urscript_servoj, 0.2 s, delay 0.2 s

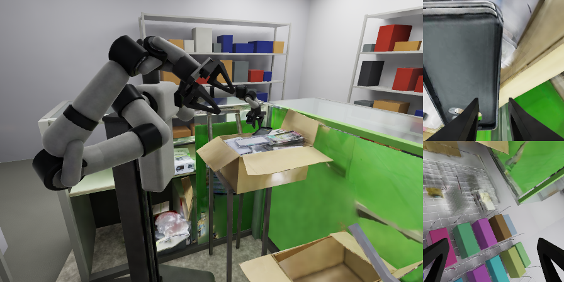R joints 41 75 125 -137 31 -38 -91, 325 -248 400, 79 3 -62, 28 88 40, 89. L joints 46 97 68 -103 -6 -25 -84, 437 509 113, 13 21 -97, -93 35 -5, 29. Torso joints 720. Base. Camera 389 -792 492, -16 93 -34, 99 17 0
servoj([0.7113, 1.3157, 2.1872, -2.3899, 0.5334, -0.6656, -1.5845]) # right
rq_move(3) # right
servoj([0.8033, 1.6858, 1.1800, -1.7909, -0.1057, -0.4339, -1.4683]) # left
rq_move(171) # left
set_torso([0.720])
set_base([0.000, 0.000, 0.0000])

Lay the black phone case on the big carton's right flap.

servoj([0.8120, 1.7180, 1.1482, -1.7708, -0.1052, -0.4259, -1.4196]) # left
set_base([0.000, 0.000, 0.0003])
